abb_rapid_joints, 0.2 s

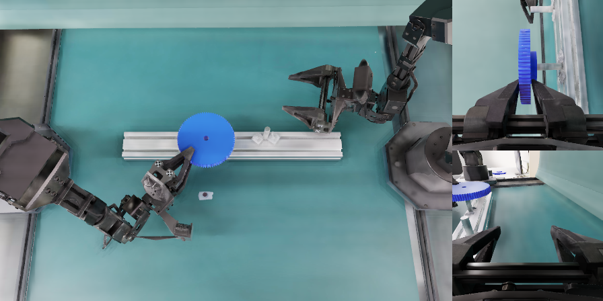R joints -45 34 66 -34 -96 -6, 162 -142 77, 21 98 0, 98 -21 0, 73. L joints -30 35 44 -79 -89 105, 11 83 92, 76 -65 0, 1 2 -100, 15. Camera -282 9 943, 33 0 -94, -1 -100 0
T_ROB_R: MoveAbsJ [-44.5,34.1,66.0,-33.7,-95.7,-6.0], vmax, fine, tool0;
T_ROB_R: g_MoveTo 72.8;
T_ROB_L: MoveAbsJ [-30.2,34.7,44.1,-79.1,-89.1,105.2], vmax, fine, tool0;
T_ROB_L: g_MoveTo 14.7;

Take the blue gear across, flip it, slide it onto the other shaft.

T_ROB_R: MoveAbsJ [-44.6,34.0,66.4,-33.7,-95.7,-5.9], vmax, fine, tool0;
T_ROB_R: g_MoveTo 73.6;
T_ROB_L: g_MoveTo 0.0;
